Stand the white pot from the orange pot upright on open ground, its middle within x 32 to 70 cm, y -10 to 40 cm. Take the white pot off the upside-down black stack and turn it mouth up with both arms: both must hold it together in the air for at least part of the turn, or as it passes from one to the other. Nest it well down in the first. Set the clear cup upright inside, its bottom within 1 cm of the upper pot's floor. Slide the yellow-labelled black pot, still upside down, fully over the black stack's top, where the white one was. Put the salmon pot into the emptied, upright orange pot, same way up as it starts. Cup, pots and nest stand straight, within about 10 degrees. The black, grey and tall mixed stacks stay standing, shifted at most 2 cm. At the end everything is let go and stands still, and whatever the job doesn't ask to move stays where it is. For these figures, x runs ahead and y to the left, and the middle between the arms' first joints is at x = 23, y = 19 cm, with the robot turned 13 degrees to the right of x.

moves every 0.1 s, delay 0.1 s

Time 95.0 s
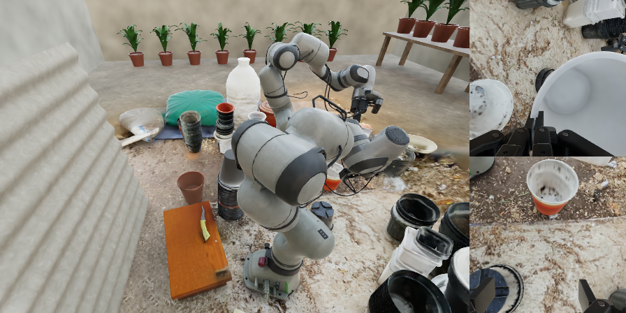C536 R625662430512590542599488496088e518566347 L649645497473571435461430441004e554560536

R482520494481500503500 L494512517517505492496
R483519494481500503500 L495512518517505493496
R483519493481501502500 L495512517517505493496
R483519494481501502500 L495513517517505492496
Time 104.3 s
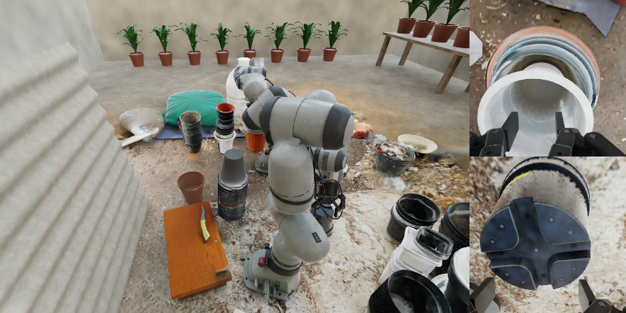C536 R598702413495592461599499487088e540561375 L538667587505600493595497530044e533598474

R501516501 L500514501
R501510500500501500486 L500508501499500500540e495501502
R500504501500501499486 L500503501499499500540e495501502
R501500501500500499488 L500499501500500500540
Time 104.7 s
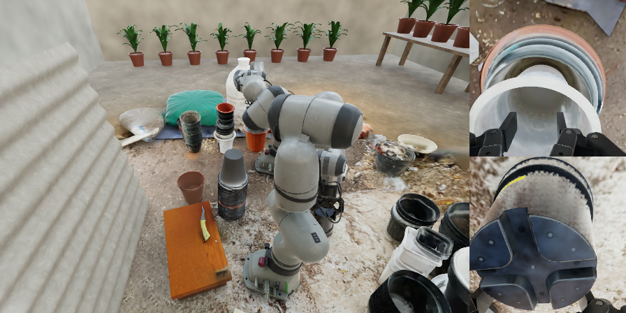C536 R598707413495592461599499486085e545561377 L538671587505600493595497530051e533598474

R500500500500499500491 L500499501500500500532
R500501500500500500491 L499500500500500500523
R500501500500500500491 L499500500500500500518
L499500500500500500518
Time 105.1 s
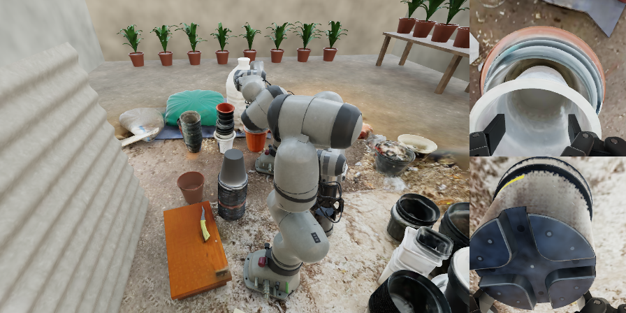C536 R598707413495592461599499486084e544561376 L538671588505600493595497530070e532598474

L499500500500500500518
L499500500500500500518
L500500500500500500518
L500500500500500500518
L500500500500500500518
R500489500 L500488500500500500518
R500477500 L500477500500500500518
R499461500 L500462499500500500518
R498455500 L501457499500500499518
R498451499 L502450499500501499518
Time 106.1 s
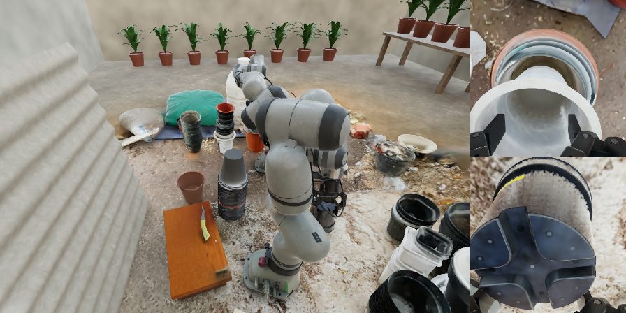C536 R599696413496592461599498487084e535561373 L538660588505600493595497531070e532597475

R499448499 L502447499499501499518
R498469500 L502468500499500500518
R498491500 L501491501499500500518
R499506499 L503505500500500499518
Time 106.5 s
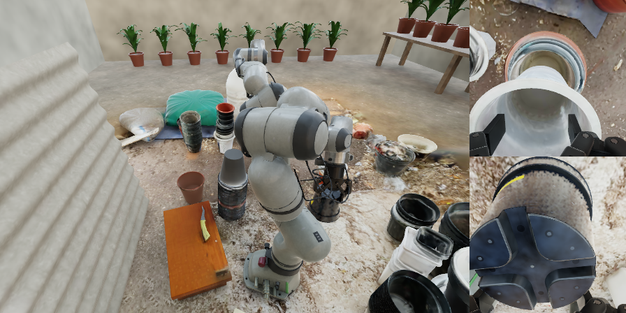C536 R598679413496592461599499487084e523563367 L537644588505600493595497530070e532595477

R501502500 L501502500500500499518
L500499500500500500518
L501500500500500500518
L501500500500500500518
